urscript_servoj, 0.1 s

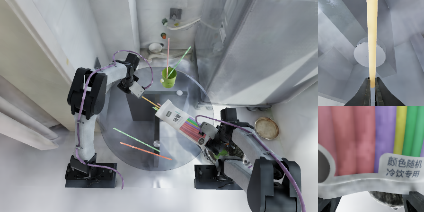R joints -3 63 20 -42 -7 -56, 142 -266 22, 9 11 -99, 81 -59 1, 70. L joints -19 128 89 -40 -8 106, 442 155 18, 23 7 -97, -81 57 -15, 4. Camera -97 2 859, 45 -1 -89, 1 -100 2
servoj([-0.0463, 1.1023, 0.3475, -0.7266, -0.1192, -0.9834]) # right
rq_move(54) # right
servoj([-0.3258, 2.2266, 1.5532, -0.6933, -0.1415, 1.8509]) # left
rq_move(243) # left

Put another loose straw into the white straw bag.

rq_move(55) # right
servoj([-0.3590, 2.1732, 1.5238, -0.6829, -0.1662, 1.8194]) # left
rq_move(253) # left
